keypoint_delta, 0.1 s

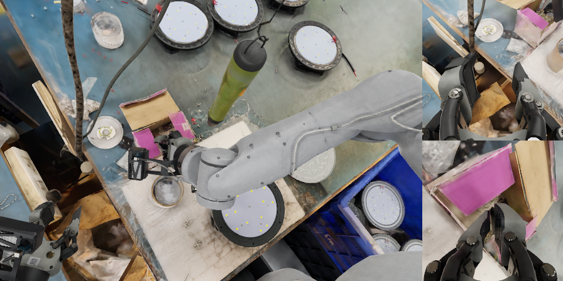R 6 681 197, -44 76 48, -1 -53 85, 5. L -176 589 22, 18 40 90, 98 0 -20, 39. Camera 748, 18 94 29, 98 -19 0

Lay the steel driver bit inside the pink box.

R503504503501497504501502496 L500500500496500501505500499
